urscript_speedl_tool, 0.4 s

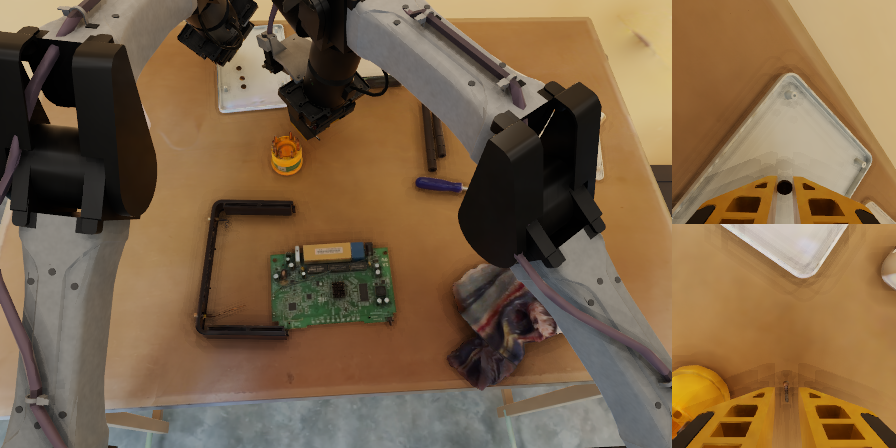R -17 536 422, -17 98 12, 74 5 67, 12. L -145 528 571, 5 86 51, 58 -44 68, 7. Camera 562, 2 90 44, 100 -2 0

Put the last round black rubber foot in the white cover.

speedl(in_tool([0.000, 0.002, -0.001, 0.00, 0.00, 0.00]), a=5) # right
rq_move(226) # right
speedl(in_tool([0.002, 0.003, -0.003, -0.01, 0.00, -0.01]), a=5) # left
rq_move(248) # left
